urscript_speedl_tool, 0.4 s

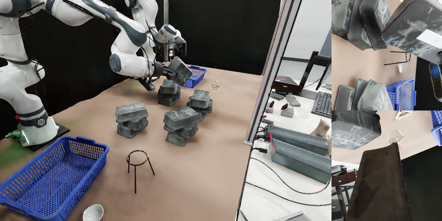R 39 302 910, 67 32 66, -59 -31 75, 48. L 37 328 1197, -13 38 -91, -8 -92 -38, 88. Camera 630, 0 51 86, 100 0 0

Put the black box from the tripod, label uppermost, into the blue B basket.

speedl(in_tool([0.007, -0.007, 0.002, -0.13, -0.10, 0.69]), a=5) # right
rq_move(233) # right
speedl(in_tool([0.051, 0.020, 0.038, -0.18, -0.09, 0.04]), a=5) # left
rq_move(1) # left
